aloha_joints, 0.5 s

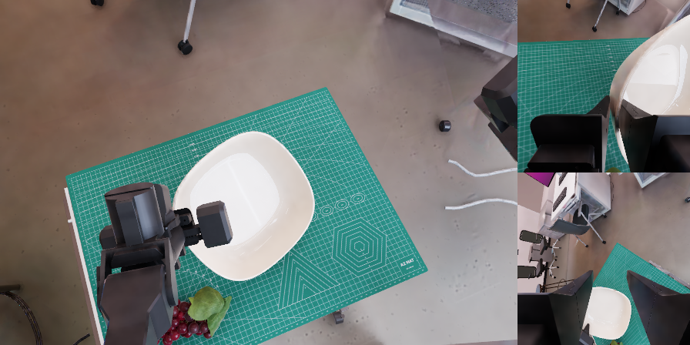R joints -1 68 73 -44 0 61, 348 -254 384, 78 -1 -63, -56 -48 -68, 39. L joints -11 107 63 -9 8 -4, 448 144 152, 57 -24 -78, -20 -97 15, 4. Camera 205 97 813, 37 -15 -92, -37 -93 0
[-0.186, 1.862, 1.101, -0.155, 0.133, -0.078, 0.05, -0.021, 1.191, 1.267, -0.760, -0.009, 1.063, 0.45]

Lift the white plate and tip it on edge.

[-0.186, 1.826, 0.976, 0.255, -0.011, 0.041, 0.00, -0.021, 1.191, 1.267, -0.760, -0.009, 1.063, 0.49]
